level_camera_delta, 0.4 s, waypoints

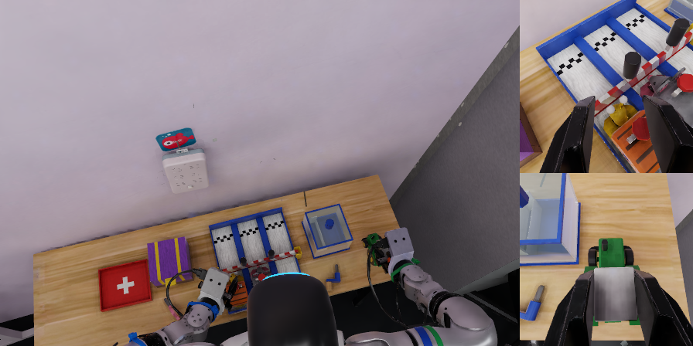R 287 1049 312, -20 70 69, 97 2 26, 27. L -93 1052 244, 32 56 76, 92 1 -39, 36. Camera 1159, -1 90 44, 100 1 0

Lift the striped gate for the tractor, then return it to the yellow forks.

R500500500500500500473 L519504517498514500499
